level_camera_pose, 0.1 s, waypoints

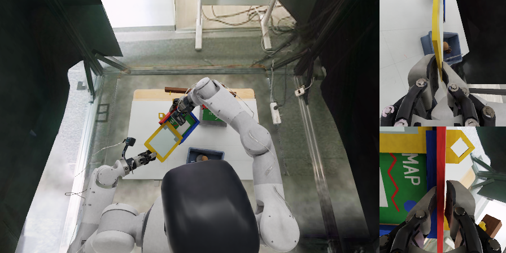R -96 1001 509, -69 72 -4, -62 -57 53, 9. L -180 1048 298, 80 35 49, 53 -80 -29, 3. Camera 1239, -1 92 39, 100 1 0
R476750377431572496438443553009 L455762324580535549553420471003

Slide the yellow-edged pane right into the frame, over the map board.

R476750377431572496438443553000 L457762327580535550553420471000
